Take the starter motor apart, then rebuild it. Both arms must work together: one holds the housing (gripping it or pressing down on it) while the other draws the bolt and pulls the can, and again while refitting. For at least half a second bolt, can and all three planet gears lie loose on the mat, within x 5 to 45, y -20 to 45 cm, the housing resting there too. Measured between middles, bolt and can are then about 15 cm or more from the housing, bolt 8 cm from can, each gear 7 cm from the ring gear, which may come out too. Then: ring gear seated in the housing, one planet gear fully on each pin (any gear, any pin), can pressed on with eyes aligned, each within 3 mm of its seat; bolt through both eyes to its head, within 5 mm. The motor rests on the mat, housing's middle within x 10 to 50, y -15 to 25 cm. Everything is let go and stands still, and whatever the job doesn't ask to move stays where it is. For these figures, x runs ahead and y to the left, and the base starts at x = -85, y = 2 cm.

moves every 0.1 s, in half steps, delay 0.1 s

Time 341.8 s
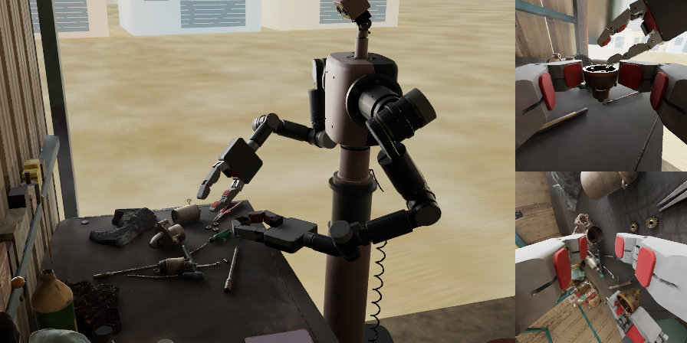C520 R456686688444556439561578516054e560652779 L486689659422506563563500578026e615648588 E500536

hold
hold
hold
hold
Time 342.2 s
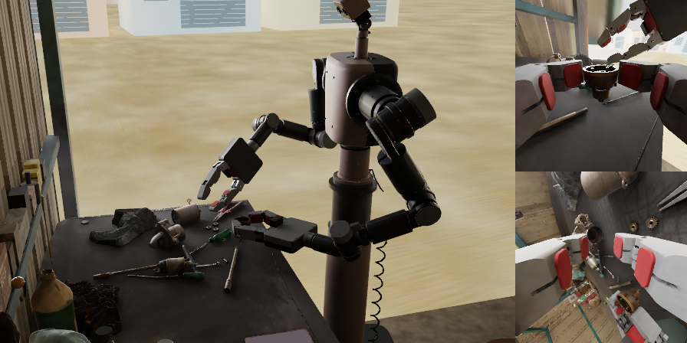C520 R456686688444556439561578516049e560652779 L486689659422506563563500578026e615648588 E500536

hold
hold
hold
hold
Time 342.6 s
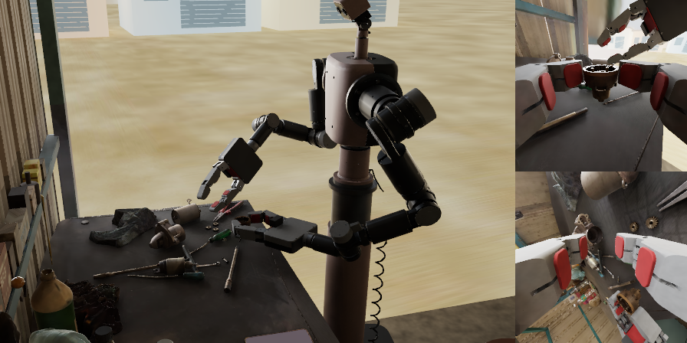C520 R456686688444556439561578516054e560652779 L486689659422506563563500578026e615648588 E500536

hold
hold
hold
hold
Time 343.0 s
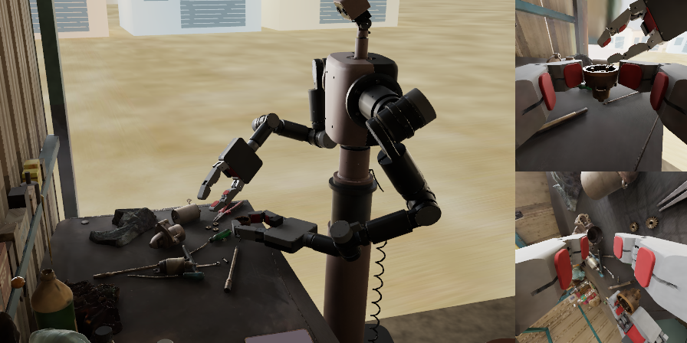C520 R456686688444556439561578516049e560652779 L486689659422506563563500578026e615648588 E500536

hold
R500498500500500500505
hold
hold
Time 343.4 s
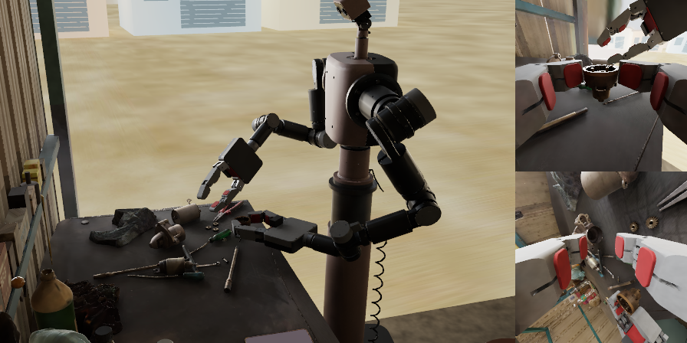C520 R456686688444556439561578516054e560652779 L486689659422506563563500578026e615648588 E500536

hold
hold
hold
hold
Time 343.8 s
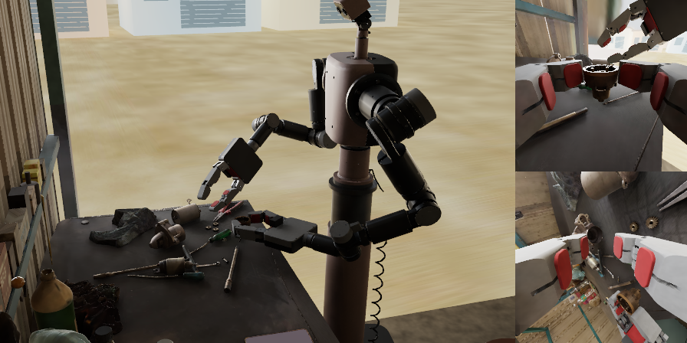C520 R456686688444556439561578516049e560652779 L486689659422506563563500578026e615648588 E500536

R500500500500500500505
hold
hold
hold
